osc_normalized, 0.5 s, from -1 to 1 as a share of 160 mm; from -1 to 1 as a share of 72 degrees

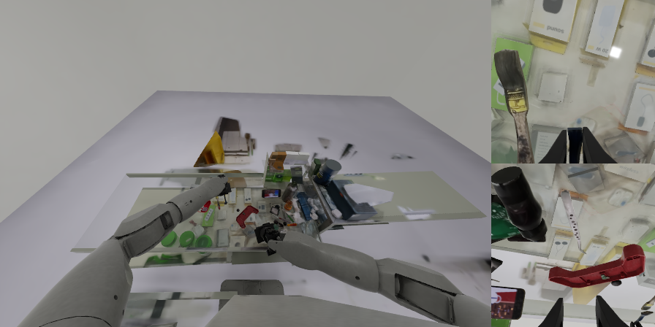R 391 -30 112, 44 15 -89, -33 95 0, 24. L 650 213 62, 21 6 -98, 26 -96 -1, 11. Base. Camera 159 61 941, 66 0 -75, 0 -100 1

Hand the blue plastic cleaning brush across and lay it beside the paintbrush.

[-0.114, -0.105, -0.068, -0.027, 0.065, 0.105, 0.47, 0.017, 0.082, -0.200, -0.007, 0.020, 0.031, 1.00, 0.000, 0.000, 0.000]
